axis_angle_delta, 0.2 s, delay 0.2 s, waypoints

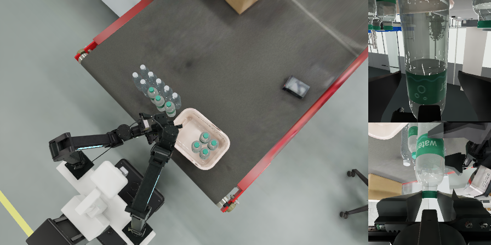R 466 32 367, 43 69 -58, -84 54 3, 28. L 453 46 269, 90 -43 -7, 43 90 1, 83. Camera 345 -237 1488, 16 16 -97, 71 -71 0

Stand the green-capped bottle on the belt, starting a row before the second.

right position: -0.8 0.9 2.1; rotation: 0.49 -0.62 0.60 4.9; gripper: 0.0
left position: 0.2 -0.1 -0.2; rotation: -0.91 0.31 0.27 1.2; gripper: 8.4
